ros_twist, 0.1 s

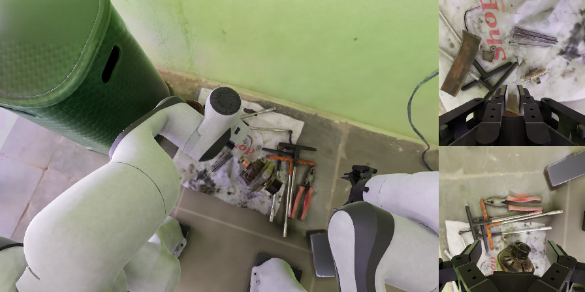R 335 -228 335, 3 0 -100, -100 0 -3, 85. L 421 165 167, 2 10 -100, -97 25 1, 15. Camera 231 80 921, 20 7 -98, 34 -94 0

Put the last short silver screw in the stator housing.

right_twist: {linear: {x: 0.000, y: 0.000, z: 0.000}, angular: {x: 0.00, y: 0.00, z: 0.00}}
right_gripper: {position: 0.085}
left_twist: {linear: {x: -0.020, y: -0.031, z: -0.143}, angular: {x: 0.01, y: 0.01, z: 0.10}}
left_gripper: {position: 0.015}
